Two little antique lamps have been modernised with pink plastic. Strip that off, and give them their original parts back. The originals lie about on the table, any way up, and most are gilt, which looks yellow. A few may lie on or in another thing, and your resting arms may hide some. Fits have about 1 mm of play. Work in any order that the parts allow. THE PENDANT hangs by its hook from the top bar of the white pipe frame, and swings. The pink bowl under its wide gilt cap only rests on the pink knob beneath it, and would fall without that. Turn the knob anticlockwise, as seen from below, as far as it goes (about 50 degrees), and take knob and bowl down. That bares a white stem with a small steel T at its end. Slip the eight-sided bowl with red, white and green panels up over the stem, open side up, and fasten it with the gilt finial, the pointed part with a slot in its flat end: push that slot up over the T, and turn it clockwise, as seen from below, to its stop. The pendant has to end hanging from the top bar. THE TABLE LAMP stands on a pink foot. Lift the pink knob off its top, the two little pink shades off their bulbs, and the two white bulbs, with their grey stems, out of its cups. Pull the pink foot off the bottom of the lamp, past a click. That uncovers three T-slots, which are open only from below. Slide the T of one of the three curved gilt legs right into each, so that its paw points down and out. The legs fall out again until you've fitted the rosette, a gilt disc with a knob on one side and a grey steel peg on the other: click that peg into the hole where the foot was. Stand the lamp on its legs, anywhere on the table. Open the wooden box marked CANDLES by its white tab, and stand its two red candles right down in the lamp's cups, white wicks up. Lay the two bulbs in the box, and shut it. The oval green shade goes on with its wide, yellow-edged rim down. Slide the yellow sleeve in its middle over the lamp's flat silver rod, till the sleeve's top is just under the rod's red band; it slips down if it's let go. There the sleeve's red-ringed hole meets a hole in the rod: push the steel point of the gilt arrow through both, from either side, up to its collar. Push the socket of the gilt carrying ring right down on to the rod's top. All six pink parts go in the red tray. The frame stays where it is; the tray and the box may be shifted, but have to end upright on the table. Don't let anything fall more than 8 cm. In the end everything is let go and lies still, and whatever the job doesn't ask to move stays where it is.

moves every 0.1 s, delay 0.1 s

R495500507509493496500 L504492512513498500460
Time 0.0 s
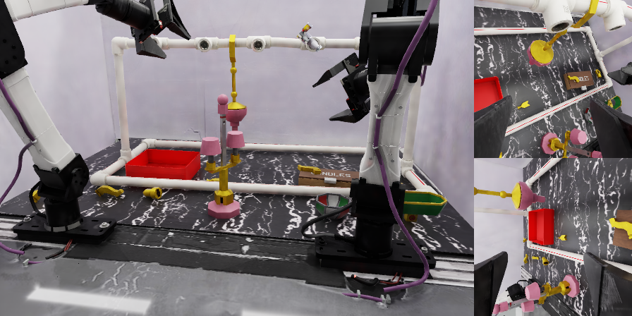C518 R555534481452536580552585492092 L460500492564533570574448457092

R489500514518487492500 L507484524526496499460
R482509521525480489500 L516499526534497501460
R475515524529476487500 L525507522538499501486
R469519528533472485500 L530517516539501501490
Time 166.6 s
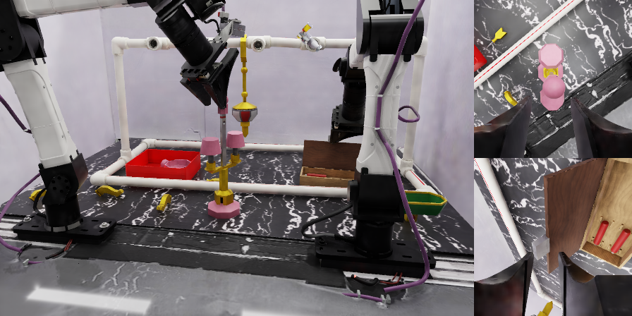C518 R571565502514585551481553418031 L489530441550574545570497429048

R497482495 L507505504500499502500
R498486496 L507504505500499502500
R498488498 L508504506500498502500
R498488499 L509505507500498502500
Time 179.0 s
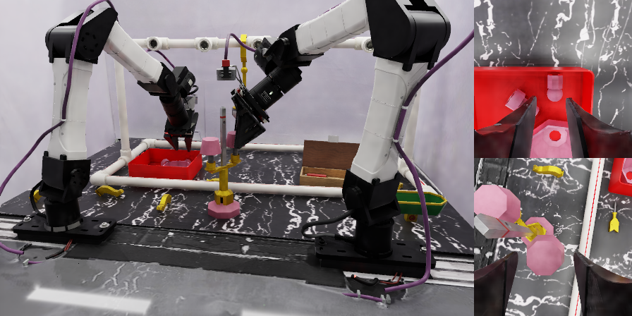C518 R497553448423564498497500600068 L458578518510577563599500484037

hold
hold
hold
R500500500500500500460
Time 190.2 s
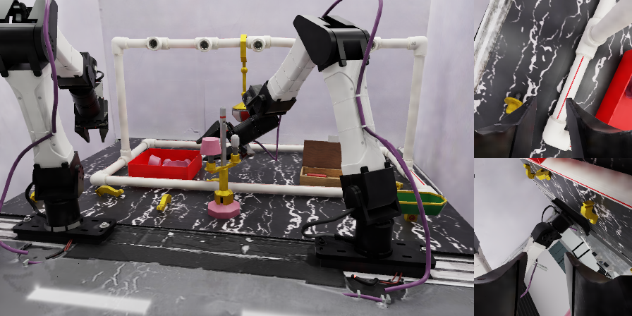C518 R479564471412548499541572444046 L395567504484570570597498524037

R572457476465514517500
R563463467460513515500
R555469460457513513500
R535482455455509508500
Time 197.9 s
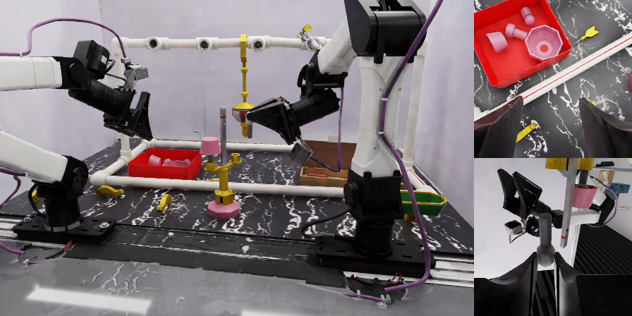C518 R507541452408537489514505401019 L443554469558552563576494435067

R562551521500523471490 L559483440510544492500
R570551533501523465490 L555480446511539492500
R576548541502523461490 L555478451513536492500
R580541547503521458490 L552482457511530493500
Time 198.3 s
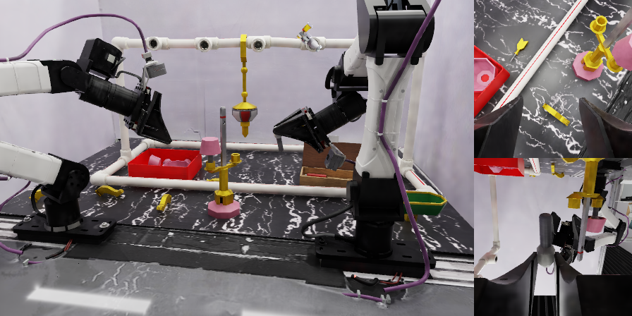C518 R525552459419558509492505400020 L461550451583543535540497408067

R583536554504520457490 L548486464510524495500
R586535553502520457490 L538493473507517497500
R589538549499521458490 L530495476506513498500
R588534547498521460490 L518493487505507497500
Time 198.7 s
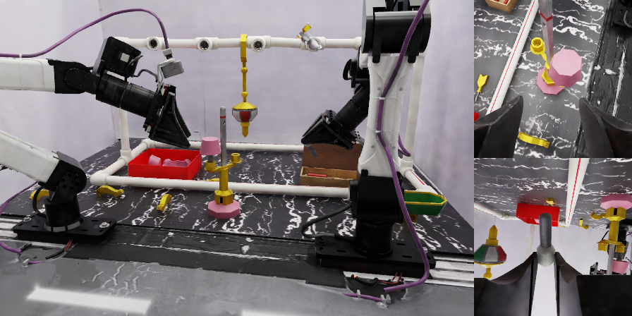C518 R546561473447582522478512403020 L475548438591540512512502401067

R586528547499520462490 L510491494504503496500
R573519548502516467490 L505491500503501496500
R561512549505513472490 L503492501503500497500
R542517532503510480490 L502494500502500498500
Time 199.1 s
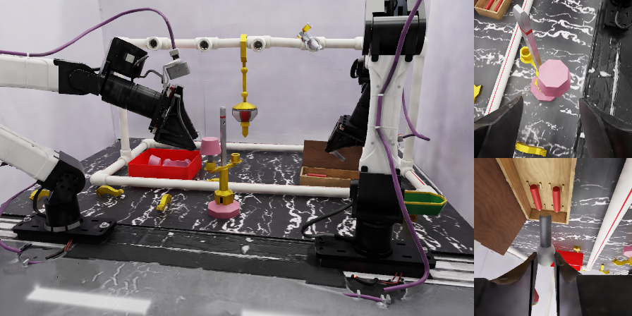C518 R565570485476594525470517406020 L478548435592539509508503400067

R528523515501508487490 L502494499502501498500
R519519504500506491490 L502495499
R515514501500505493490 L502496499
R513510501500505494490 L501497499
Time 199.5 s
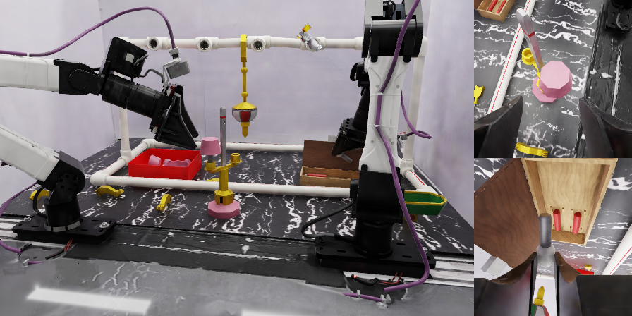C518 R570573490485595527468521408020 L479547436592538510509504400067

R512508502500505495490 L501497499
R512508501500504495490 L501498499
R512508501500504495490 L500498499
R510507501500504495490 L500498499
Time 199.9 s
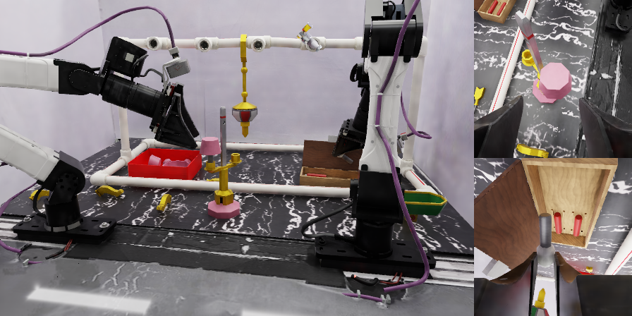C518 R571574490487595527467521408020 L479547436592538509508505400067

R508505500500503497490 L500498500
R506502501
R503500501
hold
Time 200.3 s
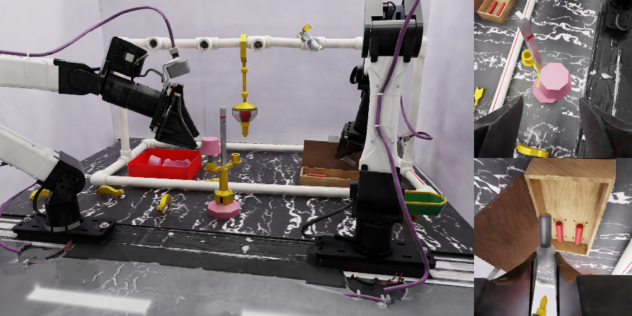C518 R573576491491596527466523409020 L479547436592538509508505400067

L500498499
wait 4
R499508500
R499515500
R499515500
R499516500
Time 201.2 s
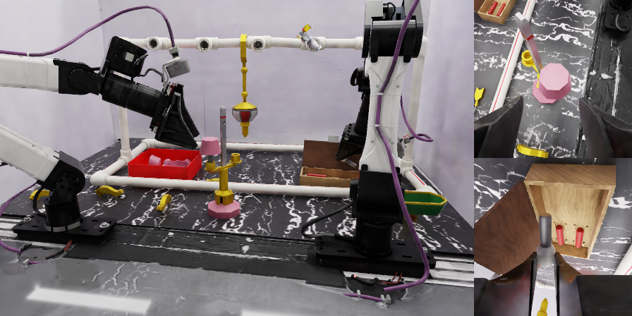C518 R573578490491596526465522409020 L479547436592538509508505400067

R500512503
R500511503
R500510503
R500509503
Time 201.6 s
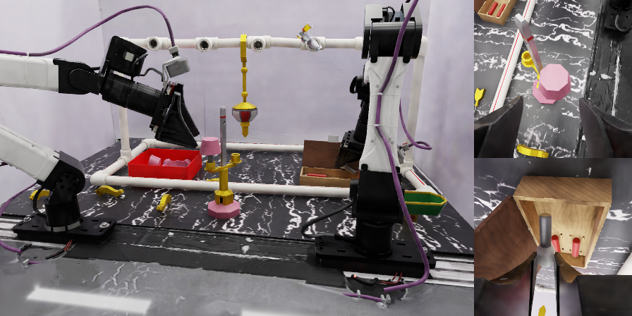C518 R573583490491596526465521409020 L479547435592537509508505400067

R500508503
R500508503
R499509502
R499508501
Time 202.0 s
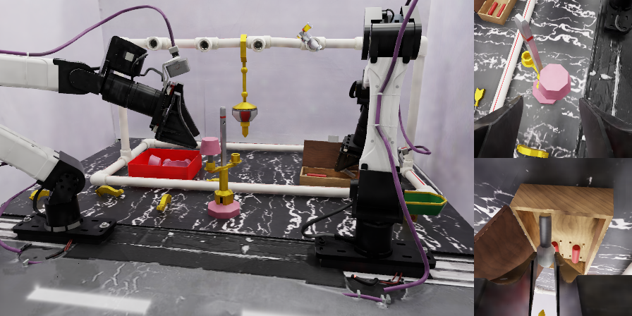C518 R573585490491596526465522409020 L479547435592537509508505400067

R499505501502500500514
R499503502502500500508
R499501502502500500506
R500499503
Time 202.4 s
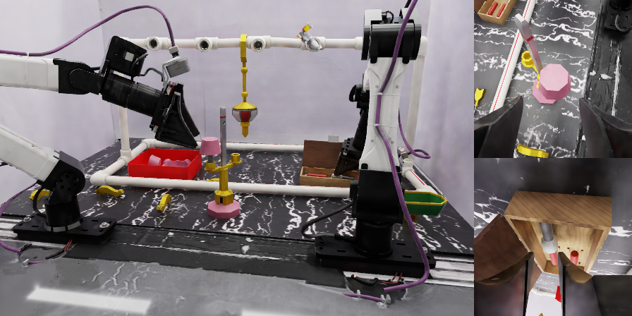C518 R573588490491596526465522409030 L479547435592537509508505400067

R499499502
hold
hold
hold
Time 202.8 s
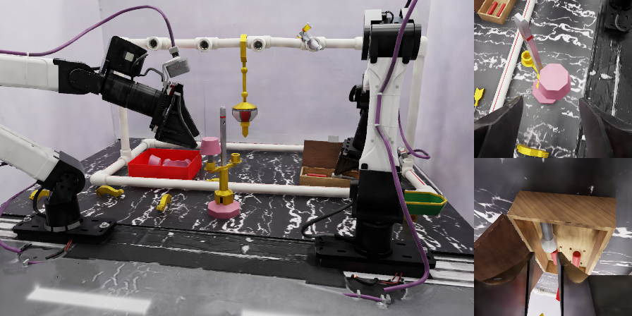C518 R573588491491596528465523409027 L479547435592538509508505400067

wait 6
R499488500 L505503501499501502500
R499480500 L510506501499503504500
R500477500 L511505501499503505500
R500471501 L512508500498504506500
R501467505 L511506499499504504500
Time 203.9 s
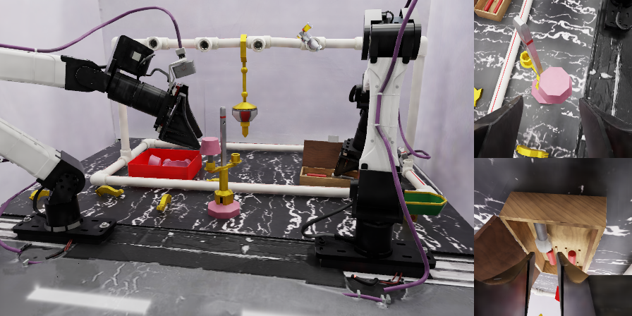C518 R573587489490596525465520409027 L481548436590542507506504400067

R502466506503499499500 L510504499499504503500
R502469505 L509502498500504502500
R501475504 L507500499500504501500
R501480502 L507501499500504501500
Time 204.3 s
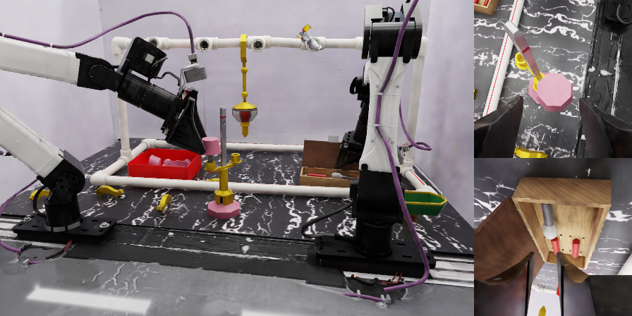C518 R573583490491596526465521409027 L484551436588547505504502400067

R501482502 L507502499500504502500
R502482504503500499500 L508503500499504503500
R502481505503499498500 L509504500499504503500
R502481505503499498500 L506503499499503502500
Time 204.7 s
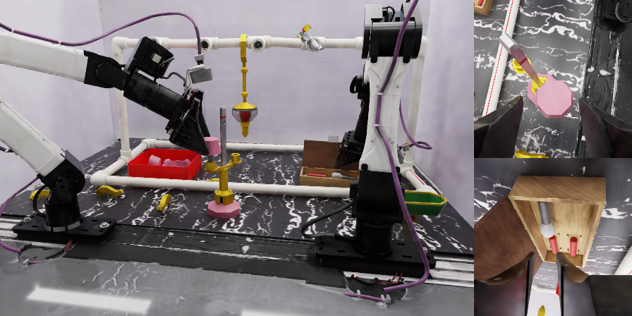C518 R573582489490596524465520408027 L486551436587549502501501400067

R502483505503499498500 L503503499
R501489503
R500497500
R499503499
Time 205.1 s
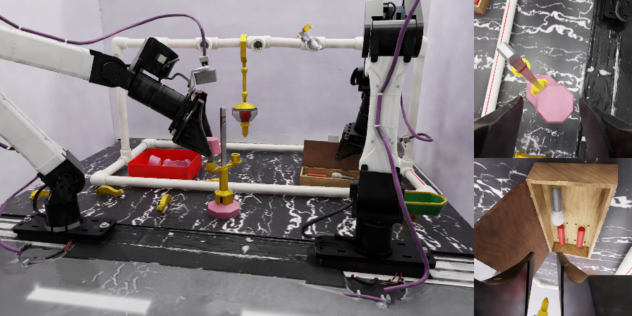C518 R573577491491596528465523409027 L487552436586551501501500400067

R499503499
R500503500
R500503501
R500503501
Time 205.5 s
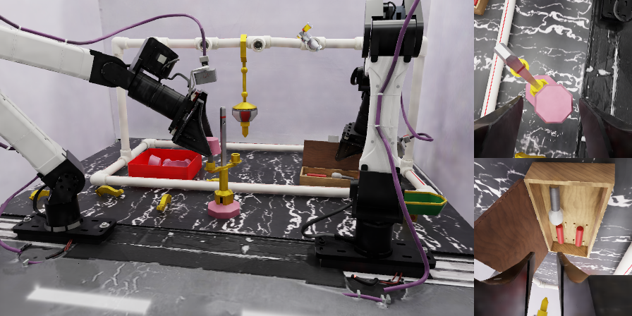C518 R573577490491596527465523409027 L487552436586550499499500400067

R500503501
R500503501
R500503501
R500503501
R500503500
R500503500
R500503500
R500502500
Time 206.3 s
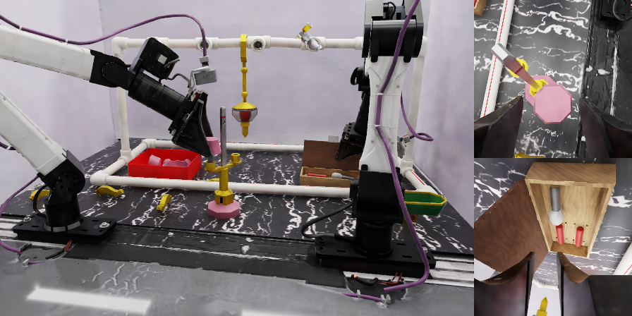C518 R573577491491596527466523409027 L487552436586551499499500400067

hold
hold
L500500500500500500461
L500500500500500500461
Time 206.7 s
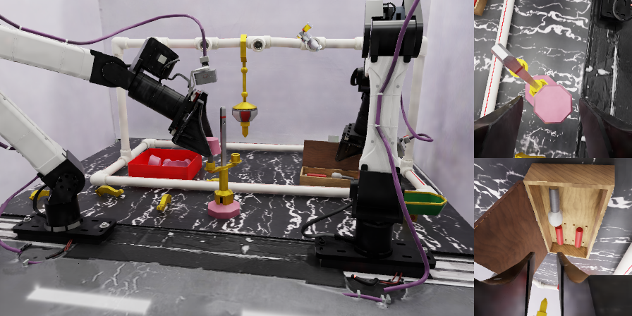C518 R573577490491596527466522409027 L487552436586551499499500400067

L500500500500500500471
L500500500500500500484
L500500500500500500484
L500500500500500500484
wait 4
R500491500 L498497499500500502490
R499482500501499500500 L495493498499500503490
R499472505509494496519 L495487498499500504490
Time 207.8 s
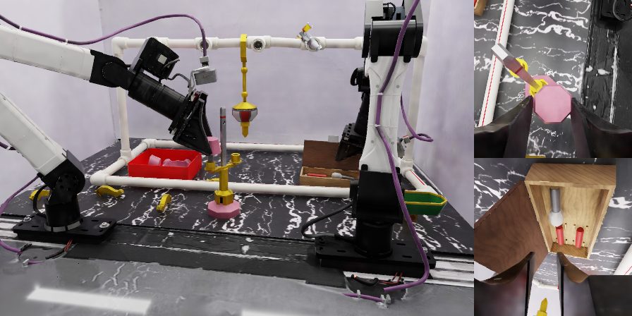C518 R573577491491596527466523409027 L487552436586551499499500400045

R498464509516490493519 L494483498499500504490
R486470482519484488514 L494479498499500504490
R475477455521480484500 L494478498499500504490
R463491425516479480500 L494477498499500504490
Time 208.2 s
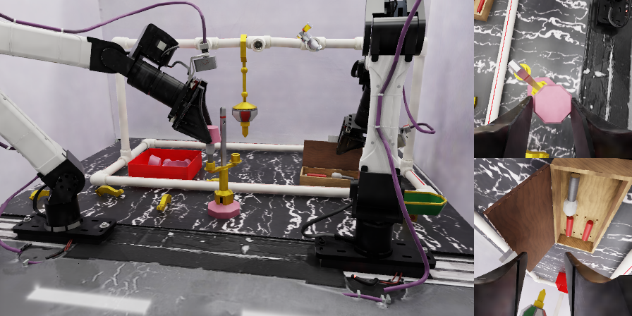C518 R574571493494593536472533410045 L487546436586551499499500400045

R460496418513478476500 L494477498499500504490
R461492429512477472500 L493477497499500504490
R463491438509477470500 L493477497498500504490
R460483450507474469500 L492478497498500505490
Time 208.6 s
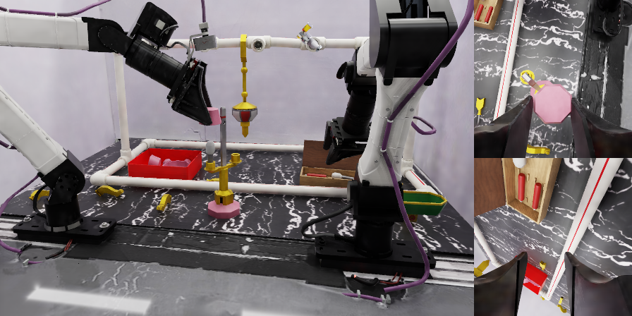C518 R556566465501586551506551414045 L487535436587550499499500400045

R458481453504472468500 L491480497498500506490
R456481458503470468500 L494472501499497503490
R455476464505469468500 L497463506500495500490
R455473468509468469500 L485470529501483498490
